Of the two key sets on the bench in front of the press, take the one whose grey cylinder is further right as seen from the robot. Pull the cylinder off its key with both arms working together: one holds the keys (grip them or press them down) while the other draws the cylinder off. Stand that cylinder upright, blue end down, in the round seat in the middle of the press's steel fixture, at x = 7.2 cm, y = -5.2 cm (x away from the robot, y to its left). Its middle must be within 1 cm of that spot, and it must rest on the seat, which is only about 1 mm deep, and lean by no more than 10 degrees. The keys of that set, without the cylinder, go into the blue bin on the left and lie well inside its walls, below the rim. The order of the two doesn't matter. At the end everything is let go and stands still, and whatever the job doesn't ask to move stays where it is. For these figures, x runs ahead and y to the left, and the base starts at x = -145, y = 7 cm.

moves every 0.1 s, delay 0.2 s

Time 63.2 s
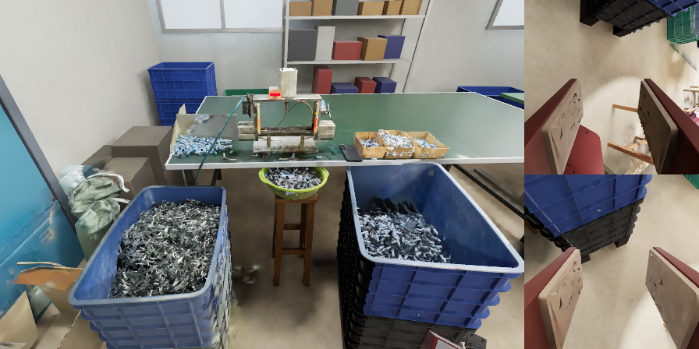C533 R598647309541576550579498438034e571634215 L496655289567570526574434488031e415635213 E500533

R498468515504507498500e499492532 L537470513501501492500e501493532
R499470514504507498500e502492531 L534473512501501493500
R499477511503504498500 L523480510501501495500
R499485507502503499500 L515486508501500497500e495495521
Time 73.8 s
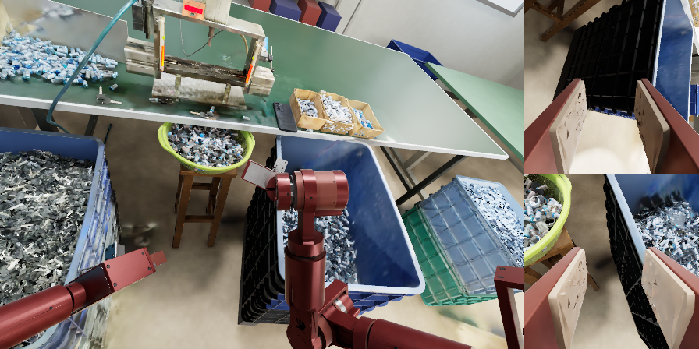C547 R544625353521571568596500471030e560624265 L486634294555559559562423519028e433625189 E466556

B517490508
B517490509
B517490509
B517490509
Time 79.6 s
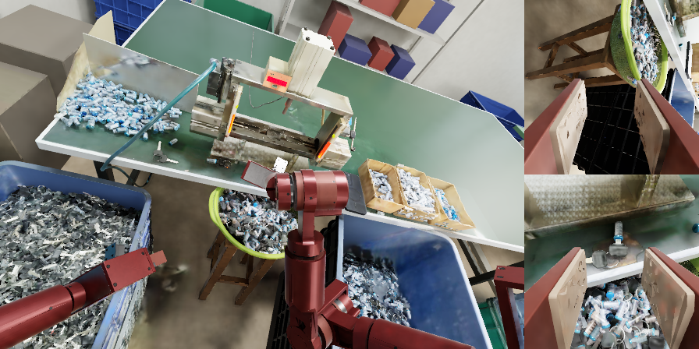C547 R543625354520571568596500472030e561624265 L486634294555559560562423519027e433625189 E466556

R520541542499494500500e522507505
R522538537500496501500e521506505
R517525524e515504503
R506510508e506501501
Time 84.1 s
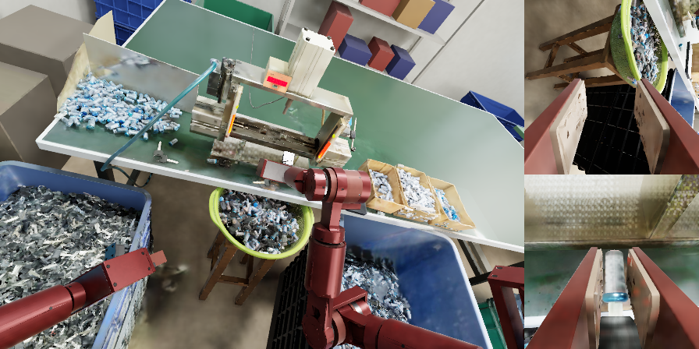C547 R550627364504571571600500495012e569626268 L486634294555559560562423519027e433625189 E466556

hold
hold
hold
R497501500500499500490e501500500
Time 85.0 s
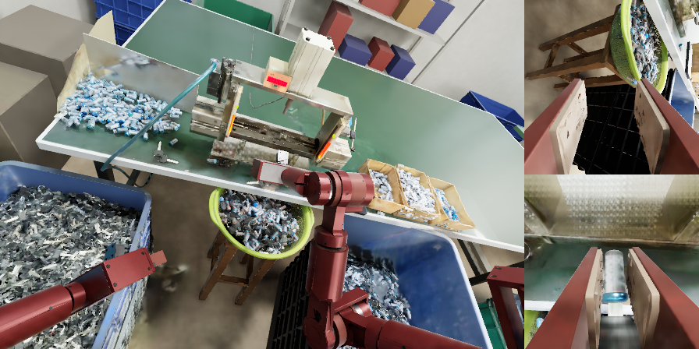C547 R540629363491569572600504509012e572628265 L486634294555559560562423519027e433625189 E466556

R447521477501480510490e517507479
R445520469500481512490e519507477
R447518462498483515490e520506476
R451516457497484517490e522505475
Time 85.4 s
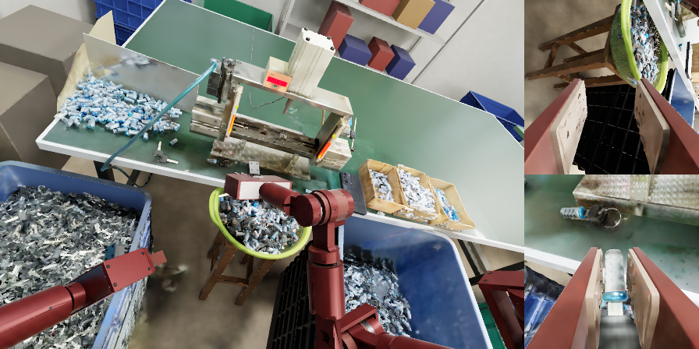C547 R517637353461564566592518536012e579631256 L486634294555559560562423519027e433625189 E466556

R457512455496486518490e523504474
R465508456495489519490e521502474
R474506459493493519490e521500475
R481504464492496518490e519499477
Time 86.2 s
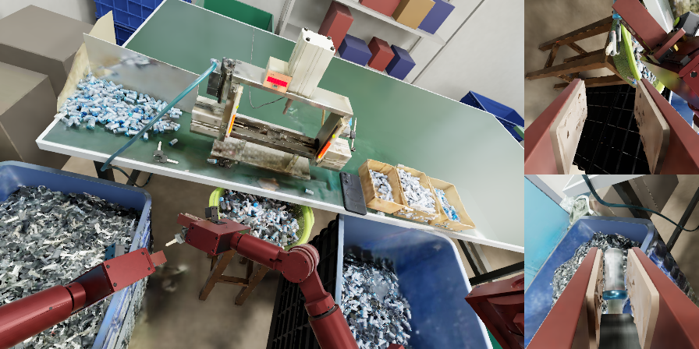C547 R492643321419540544558565548012e595632237 L486634294555559560562423519027e433625189 E466556

R500501493497501504490e505499494
R500501497e502500498
hold
hold
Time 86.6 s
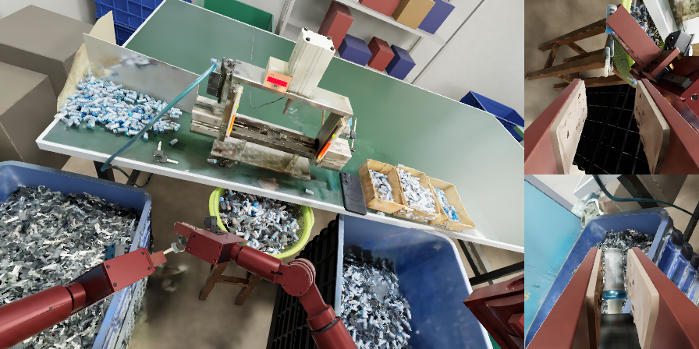C547 R492643318417536543554572544012e598631233 L486634294555559560562423519027e433625189 E466556

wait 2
R497494494500499501490
R494489488
R490486484
R488484482500500501490
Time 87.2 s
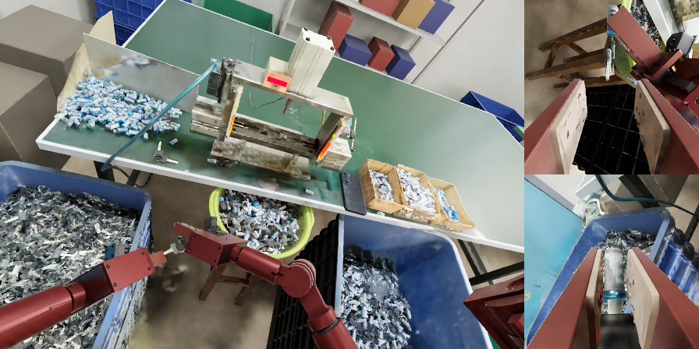C547 R491641316417535543554572544012e597631231 L486634294555559560562423519027e433625189 E466556

R488485483
R488486485
R490489489
R492493492
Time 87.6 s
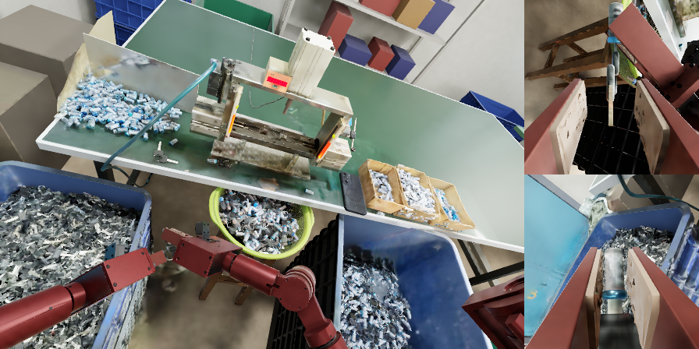C547 R486635308417535543553572544012e592629226 L486634294555559560562423519027e433625189 E466556

R496496495
R499499498e503501503
Re504502504
hold
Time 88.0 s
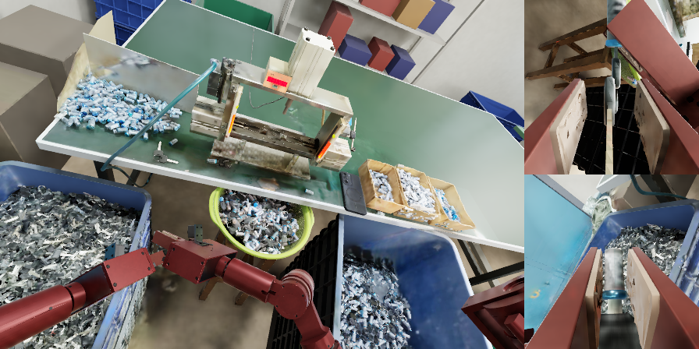C547 R483633305417535542553573543012e589628223 L486634294555559560562423519027e433625189 E466556

hold
hold
L500500500500500499472
L499500500500500499472
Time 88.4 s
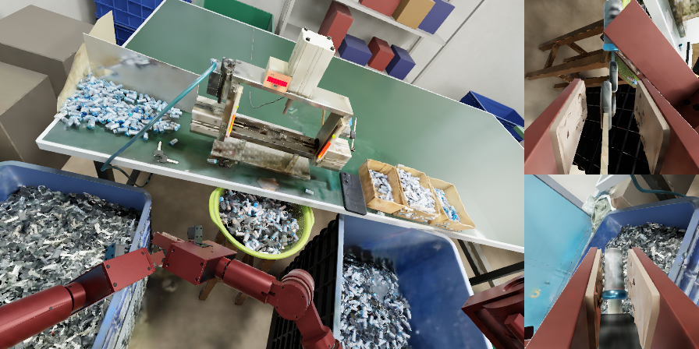C547 R483633306417535542553573544012e590629224 L486634294555559560562423519027e433625189 E466556

L499500500500500500495
hold
hold
hold
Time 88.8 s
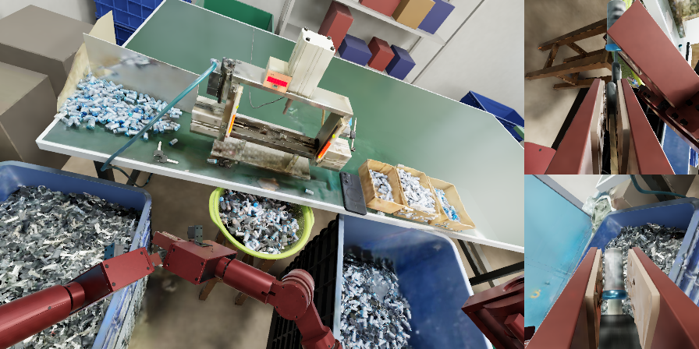C547 R483633306417535543553573544012e590629224 L486634294555558560561423519005e433625189 E466556

hold
hold
hold
R500500500500500500514
R500500500500500500513
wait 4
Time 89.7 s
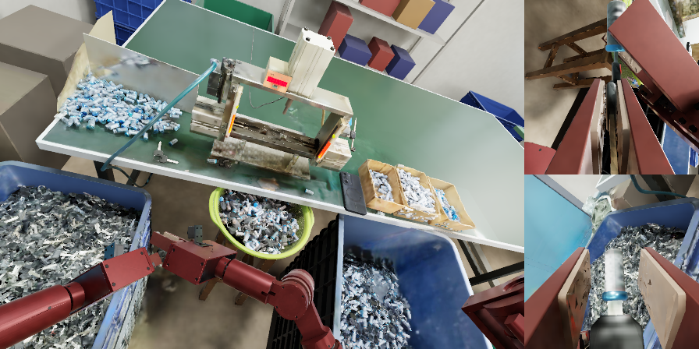C547 R483633306417535543553573544026e590629225 L486634294555558560561423519005e431625189 E466556

R500500500498498499500 L499501500502503502496
R499500500497496498500 L498501500504506503496
R498501501496494497500 L496502500505508505496e469497506
R498500501495493496500 L496503500507509506496e463495507
R499499501497495497500 L495502501505507505496
R499500501497495497500e498504521 L496501501504506504496
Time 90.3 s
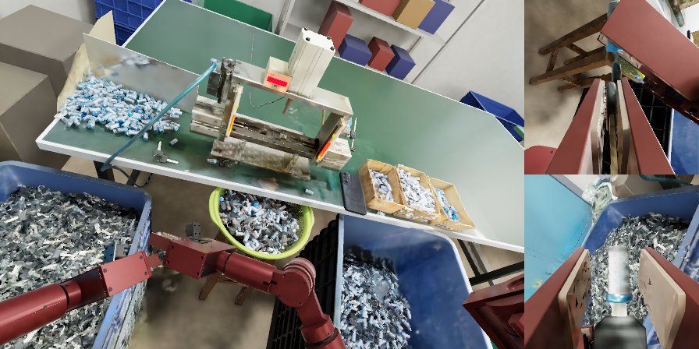C547 R483634305415541533552573544026e588630230 L484635294558557558568427505005e424624191 E466556

R499500501496494497500e497504524 L497501501506507504496
R499500501496495497500 L497502501505507504496e479494504
R500500501497496497500 L497501501504505503496e481494505
R500499501498496498500 L496501501504505504496
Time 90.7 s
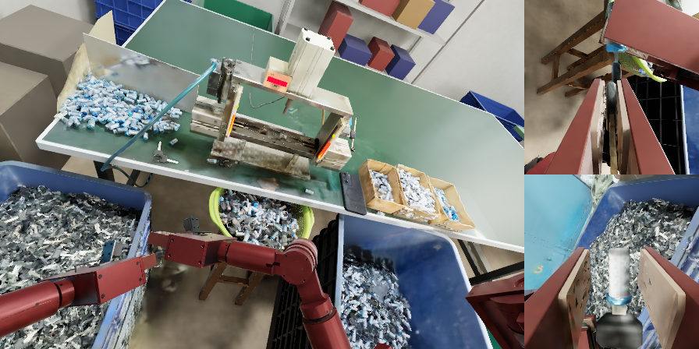C547 R482633305415546524552573544026e586632239 L484635294561557556572431492005e417623192 E466556

R499500501498496498500 L498501501504505504496
R499500501497497498500 L498501501503505503496
R500499501497497498500 L498501501503505502496
R500499500498496498500 L497500501504504503496
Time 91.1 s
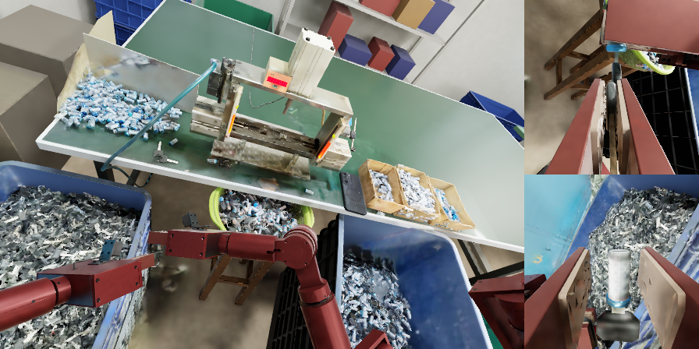C547 R482633306415550517552573544026e584632245 L483636295562557554574435483005e411621194 E466556

R499500500499498499500 L498500500502503502496
R499500501498498499500 L498501501502503502496
R500500501497497498500 L498501501504504503496
R500499501498497498500 L498501501503505503496
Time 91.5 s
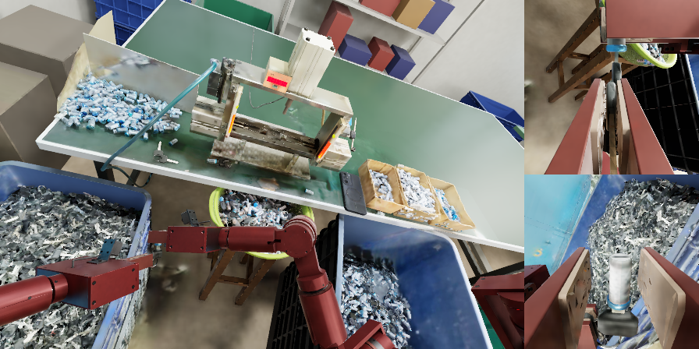C547 R482633306416553512552573544026e582632250 L482636295563557553575439476005e408620195 E466556

R500499500498496498500 L498500501503505502496e490494505
R500499501498497498500 L498500501503504502496
R500499501498498498500 L498501501503504503496
R500500500498497498500 L498500502503504503496
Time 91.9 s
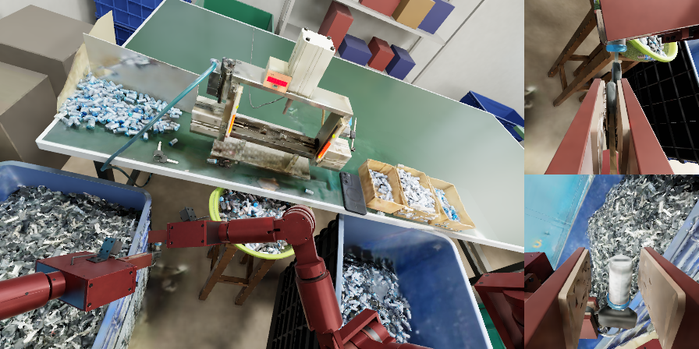C547 R482633306417556506552573545025e580631255 L481636295565556551576443467005e405618196 E466556

L498500501
hold
hold
hold
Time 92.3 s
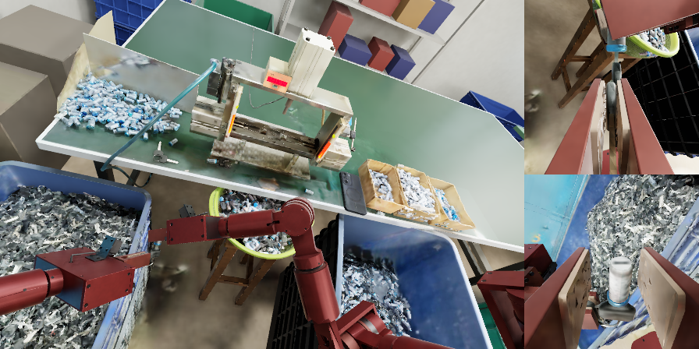C547 R482633306418557503552573544025e579631258 L480636296565557550576446463005e404617197 E466556

hold
R500500500499500500475
R500500500499500500475
R499500500500500500489
R499500500500500500489
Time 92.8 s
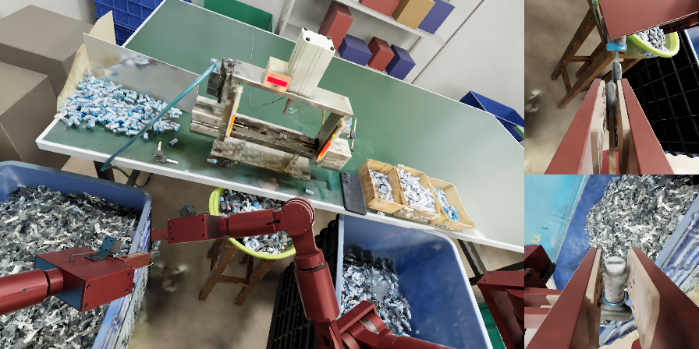C547 R482633307418557503553573544012e579631258 L480636296565557551576446463005e404617197 E466556

R500500500500500500489
R500498503
R500497505
R500494509
R500492512
R500491515
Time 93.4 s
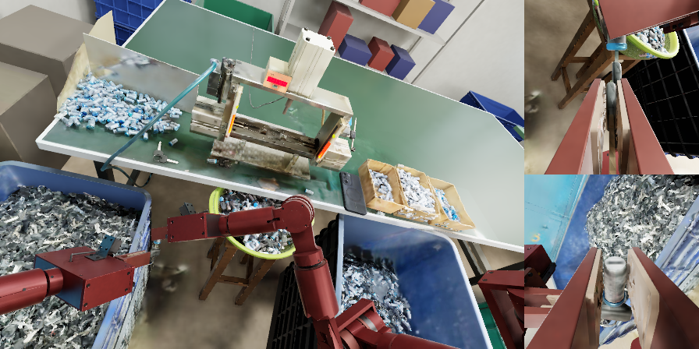C547 R482632307418558501552573544012e578630261 L480636296565556551576446463005e404617197 E466556

R500490516
R500490513
R500490510
R500494505e492497503
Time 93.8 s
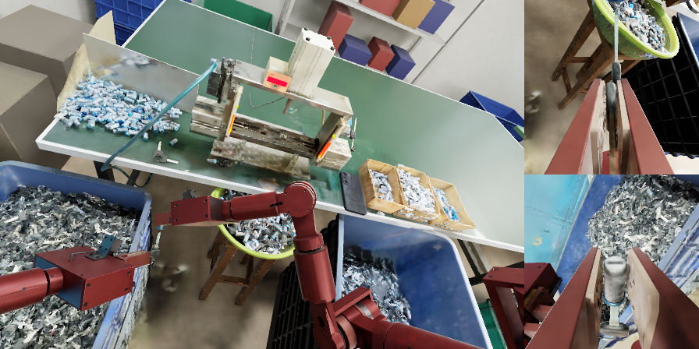C547 R482628314418557503552573544012e576629266 L480636296565557551576446463005e404617197 E466556

R500499502e494499498
hold
hold
hold
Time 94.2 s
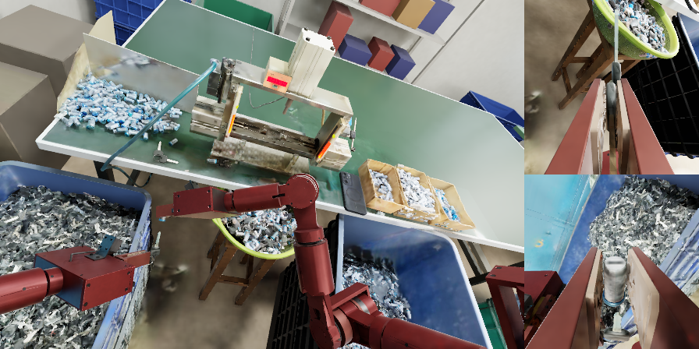C547 R482626316418557503552573544012e574628268 L480636296565557551576446463005e404617197 E466556

hold
R501500503501501500490e500500500
R504502513504504499490e500500498
R508503526508508497490e500501495
R514503537512513496490e500501493
R522501546516516495490e501502489
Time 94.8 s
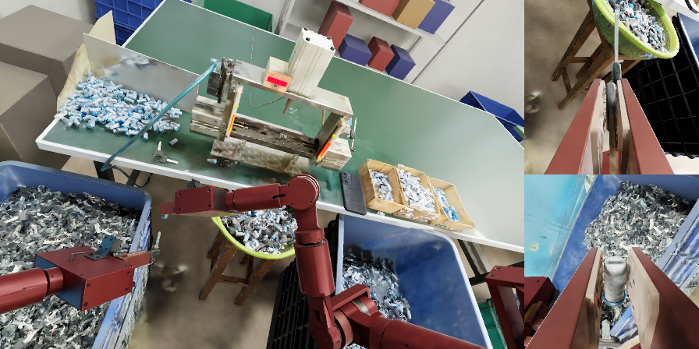C547 R484627322420559511557569545012e574629266 L480636296565557551576446463005e404617197 E466556

R531499552518518493490e500502489
R540495555519519491490e500502488
R549490555521520490490e500501488
R556484551522521489490e502502486
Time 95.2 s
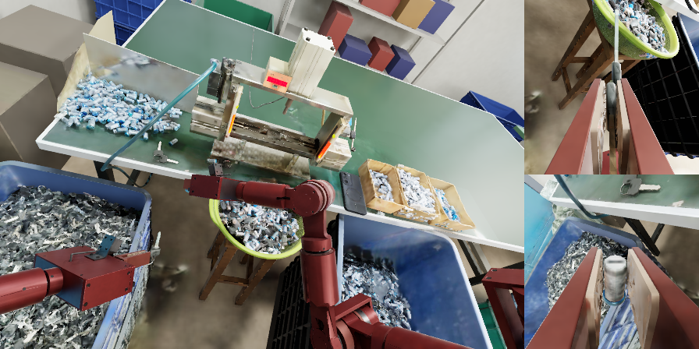C547 R497626344434558547575549544012e574629262 L480636296565557551576446463005e404617197 E466556

R562481545521520487490e501501487
R563477538519519487490e500501488
R561475529518518487490e500501489
R556475521516515487490e501501490
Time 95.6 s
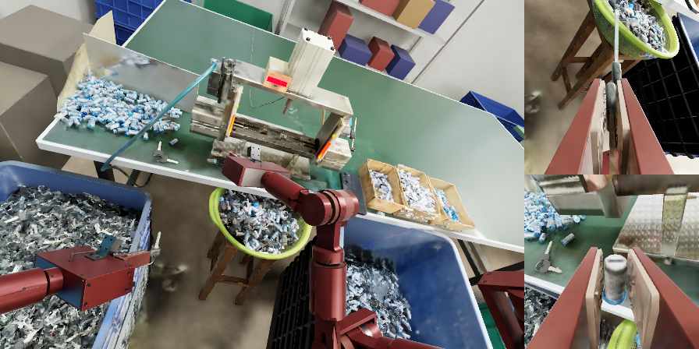C547 R523618365464547581593522529012e575630257 L480636296565557551576446463005e404617197 E466556

R546478514512512489490e500500492
R534483509509509492490e500500494
R519490504505505496490e500500496
R507496501e500500499
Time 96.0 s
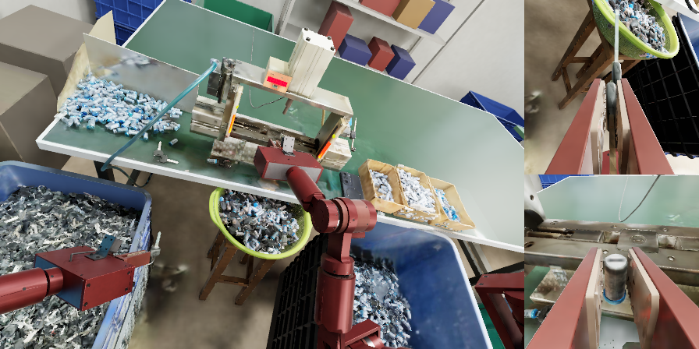C547 R543608372487533593599502513012e575630253 L480636296565557551576446463005e404617197 E466556

hold
hold
hold
hold
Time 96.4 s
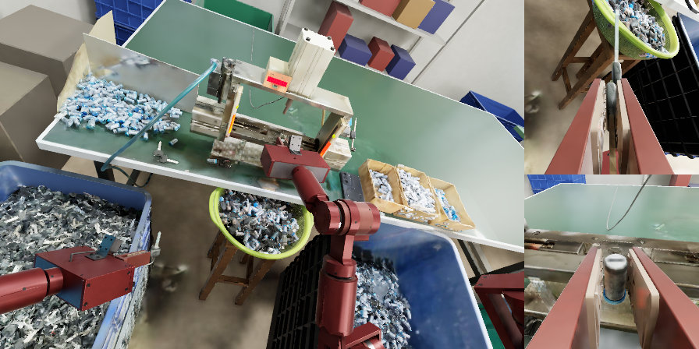C547 R545607372489532594599500512012e575630255 L480636296565557551576446463005e404617197 E466556

R499503511e501500508
R497510535e501499526
R498514552e502497538
R501508543e502496531
R501503518e501498513
R500500503
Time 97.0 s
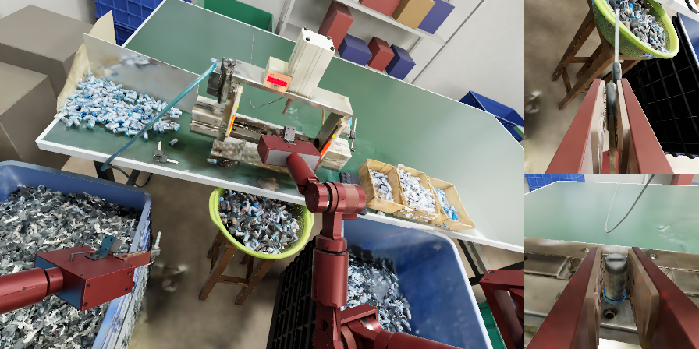C547 R545612389489532594599500511012e575629263 L480636296565557551576446463005e404617197 E466556

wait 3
R499500500
R498501501
R498501501
R498501500
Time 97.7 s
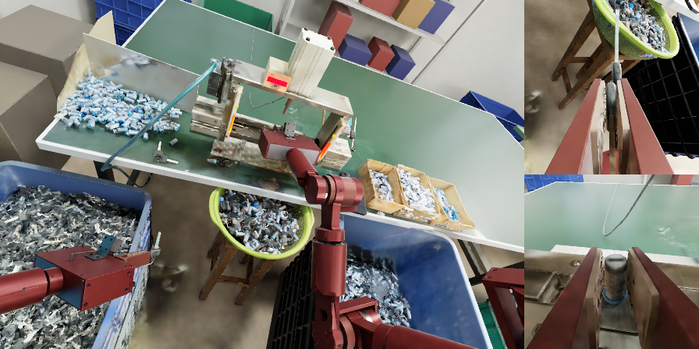C547 R545612390489532594599500511012e575629266 L480636296565557551576446463005e404617197 E466556

R499501500
R499501501
R499501501
R500501501
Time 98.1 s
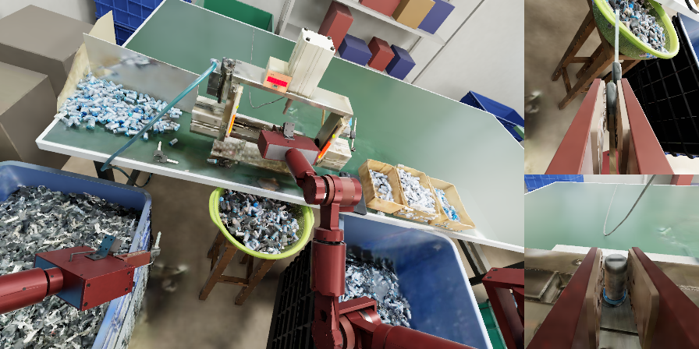C547 R544613390489532594599500511012e575629266 L480636296565557551576446463005e404617197 E466556

R500502501
R500502501
hold
R500502500
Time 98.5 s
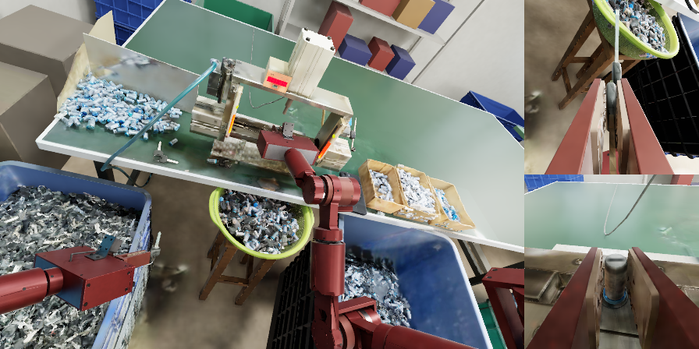C547 R544613390489532594599500512012e575629266 L480636296565557551576446463005e404617197 E466556

R500502500
R500501500
R500502500
R500502500
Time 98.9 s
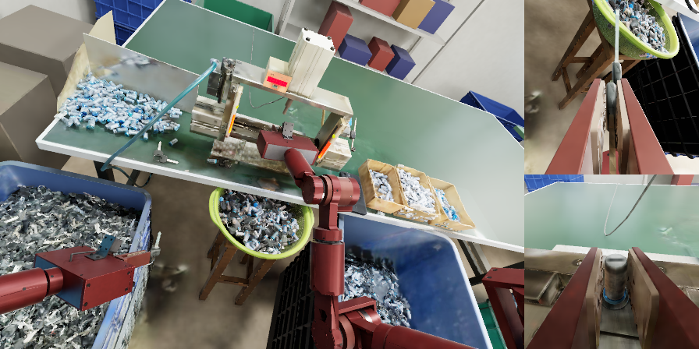C547 R544613391489531594599500512012e575629266 L480636296565557551576446463005e404617197 E466556

R500502500
R500502500
R500500500
hold
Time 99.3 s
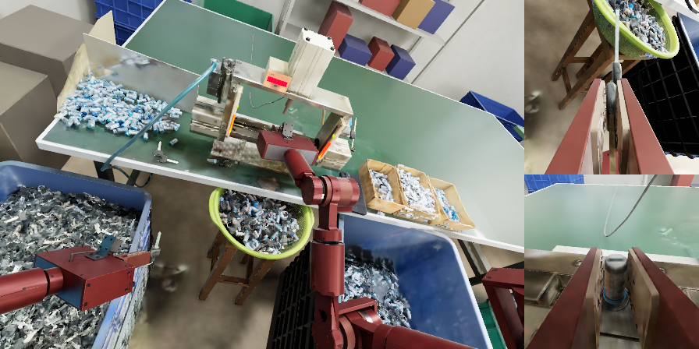C547 R544613391489531594599500512012e575629266 L480636296565557551576446463005e404617197 E466556

R500500500
R500499500
R499498501
R499498501
hold
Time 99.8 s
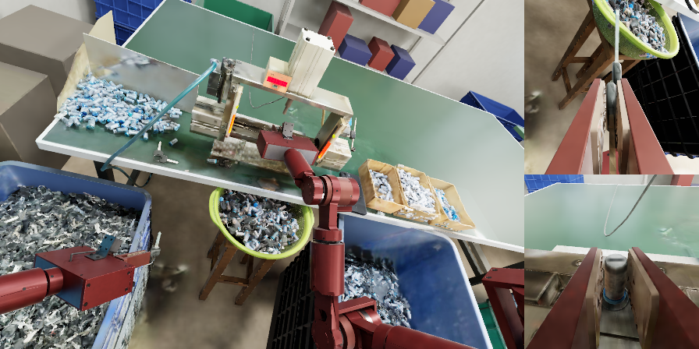C547 R544613391489531594599501511012e575629266 L480636296565557551576446463005e404617197 E466556

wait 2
R500500500500500500521
R500500500500500500521
R500500500500500500507
hold
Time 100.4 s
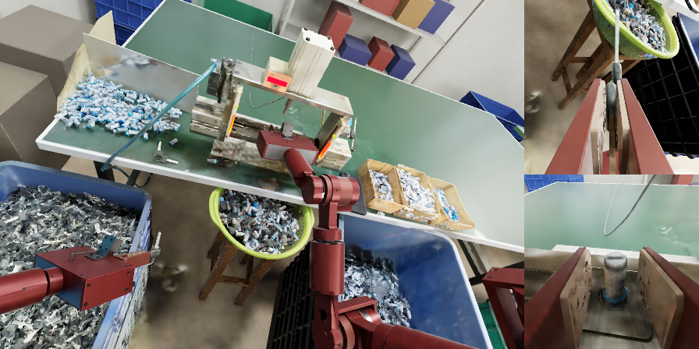C547 R544613391489532594599501511032e575629266 L480636296565557551576446463005e404617197 E466556

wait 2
R501498497
R501496495
R501491489
R502487482
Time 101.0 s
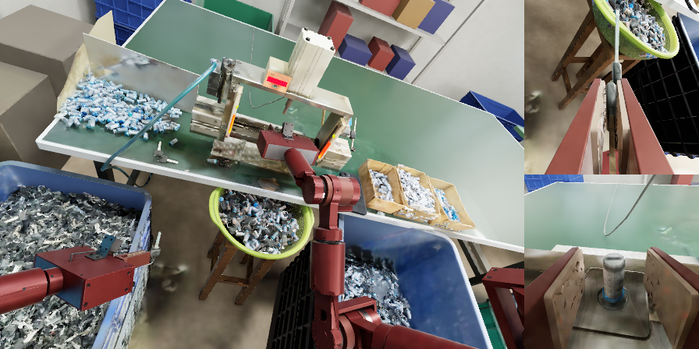C547 R544612390489532594599501511032e575629265 L480636296565557551576446463005e404617197 E466556

R502483476
R503480472
R503479475
R502480479
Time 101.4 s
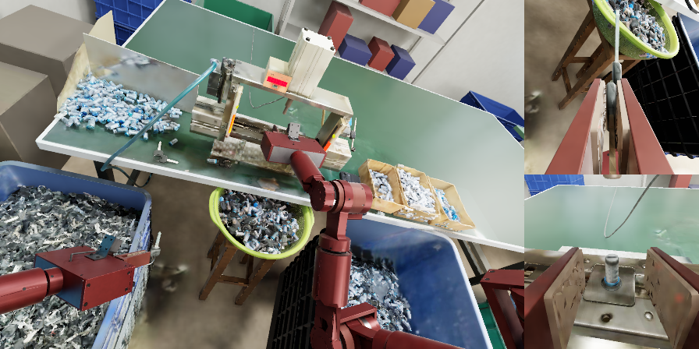C547 R545605380489532594599501511032e574629262 L480636296565557551576446463005e404617197 E466556

R501489488
R500498497
hold
hold
